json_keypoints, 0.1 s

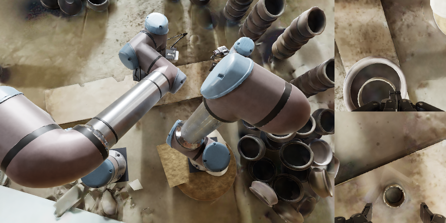R 419 -391 121, 0 0 -100, 30 95 0, 77. L 393 -27 262, -20 5 -98, -95 21 21, 4. Camera 77 4 1119, 16 -8 -98, -12 -99 6
{"right": {"points": [419.9, -391.6, 241.4, 404.9, -437.8, 121.4, 433.8, -344.9, 121.5]}, "left": {"points": [417.8, -33.1, 379.8, 382.0, -24.6, 265.0, 404.6, -29.6, 260.0]}}

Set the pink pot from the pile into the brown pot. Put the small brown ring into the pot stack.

{"right": {"points": [421.2, -390.9, 218.5, 406.3, -437.1, 98.5, 435.1, -344.4, 98.5]}, "left": {"points": [420.5, -31.0, 358.6, 386.4, -22.7, 243.4, 405.5, -26.9, 239.2]}}
